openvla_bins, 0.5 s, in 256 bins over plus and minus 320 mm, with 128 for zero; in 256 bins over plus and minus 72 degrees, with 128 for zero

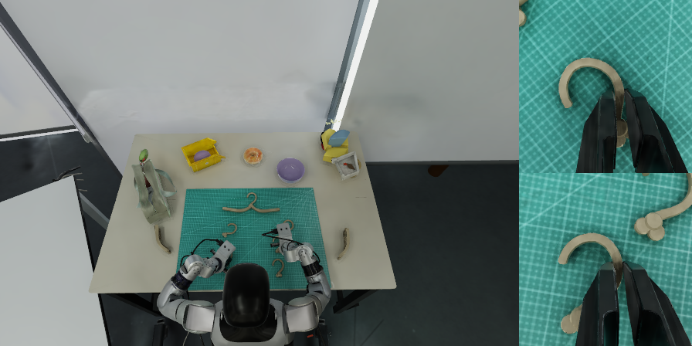R 97 283 1200, -9 -1 100, 98 -17 9, 8. L -123 346 1163, 36 9 93, 77 53 -35, 8. Camera 1179, 0 -55 -84

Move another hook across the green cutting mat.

128 128 128 128 127 128 0 128 128 128 128 128 128 0
